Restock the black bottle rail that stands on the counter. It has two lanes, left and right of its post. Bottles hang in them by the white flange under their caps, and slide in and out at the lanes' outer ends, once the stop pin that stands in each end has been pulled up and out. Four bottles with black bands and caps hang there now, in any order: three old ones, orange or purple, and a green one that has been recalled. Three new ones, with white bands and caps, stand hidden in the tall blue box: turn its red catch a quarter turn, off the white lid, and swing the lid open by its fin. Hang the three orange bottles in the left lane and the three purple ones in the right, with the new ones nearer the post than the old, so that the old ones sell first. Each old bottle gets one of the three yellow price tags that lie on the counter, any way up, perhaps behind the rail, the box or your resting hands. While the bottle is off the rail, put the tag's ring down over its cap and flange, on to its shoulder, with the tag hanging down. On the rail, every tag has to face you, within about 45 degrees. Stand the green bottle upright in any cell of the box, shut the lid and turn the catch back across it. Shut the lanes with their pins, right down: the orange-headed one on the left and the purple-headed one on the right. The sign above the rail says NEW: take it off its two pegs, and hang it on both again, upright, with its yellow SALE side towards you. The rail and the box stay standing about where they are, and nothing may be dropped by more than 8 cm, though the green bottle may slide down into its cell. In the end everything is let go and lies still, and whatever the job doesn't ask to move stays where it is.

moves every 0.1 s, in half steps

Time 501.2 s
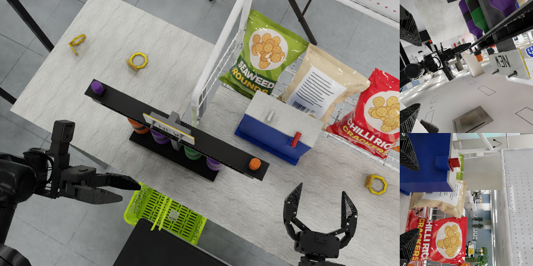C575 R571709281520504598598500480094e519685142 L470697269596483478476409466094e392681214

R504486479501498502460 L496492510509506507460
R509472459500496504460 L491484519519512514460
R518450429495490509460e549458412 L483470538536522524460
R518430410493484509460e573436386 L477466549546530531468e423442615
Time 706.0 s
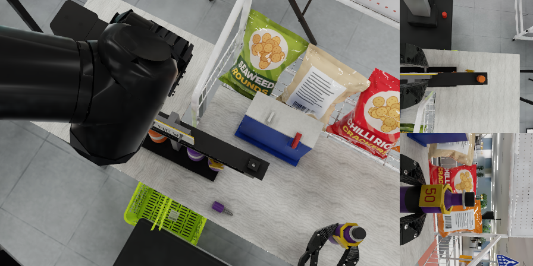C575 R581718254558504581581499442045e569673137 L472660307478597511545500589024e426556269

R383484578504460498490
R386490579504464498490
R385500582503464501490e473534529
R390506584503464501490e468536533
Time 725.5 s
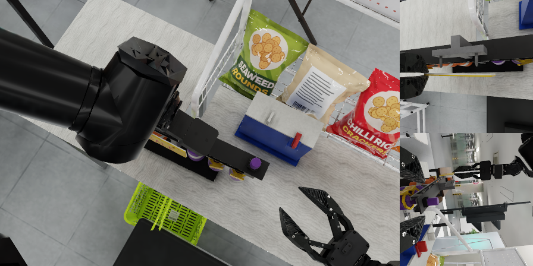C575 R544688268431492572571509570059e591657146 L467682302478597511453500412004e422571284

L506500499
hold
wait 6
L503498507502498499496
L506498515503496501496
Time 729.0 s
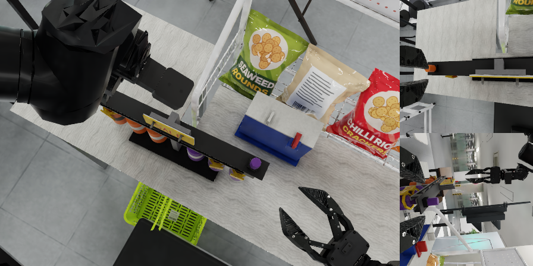C575 R544688268431492572571509570059e591657146 L457668316477597512456501410019e409566276

L499500498
hold
hold
hold
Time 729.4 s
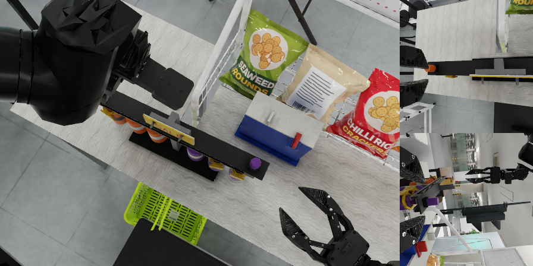C575 R544688268431492572571509570059e591657146 L457668316477597512455501410019e409566276

hold
hold
hold
hold
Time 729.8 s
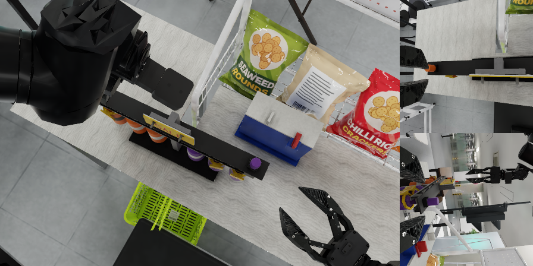C575 R544688268431492572571509570059e591657146 L457668316478597512455501411019e409566276

hold
hold
hold
hold
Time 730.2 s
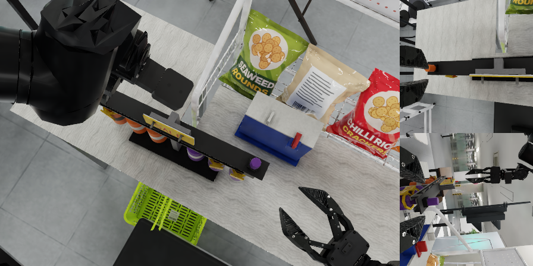C575 R544688268431492572571509570059e591657146 L457668316478597512455501411019e409566276

done
